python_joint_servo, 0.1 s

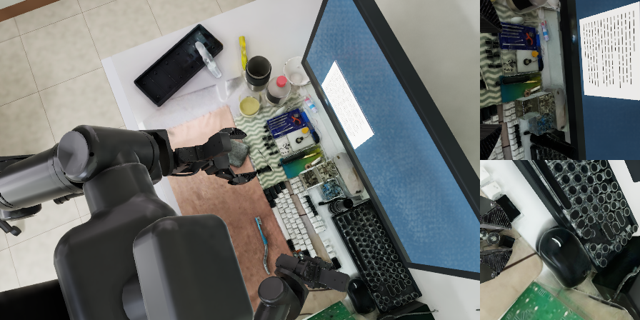R joints 2 -17 39 -87 -59 -3 -68, 361 -203 17, 47 -39 -79, -64 -77 0, 24. L joints 57 11 4 -144 8 27 -2, 270 222 211, 80 -13 -58, -15 -99 2, 105. Camera 144 23 1199, 8 20 -98, 92 -40 0
right.servo_j([0.040, -0.291, 0.677, -1.519, -1.033, -0.050, -1.184])
right.gripper.move(0.024)
left.servo_j([0.997, 0.200, 0.062, -2.511, 0.144, 0.470, -0.026])
left.gripper.move(0.105)

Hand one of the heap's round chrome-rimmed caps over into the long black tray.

right.gripper.move(0.000)
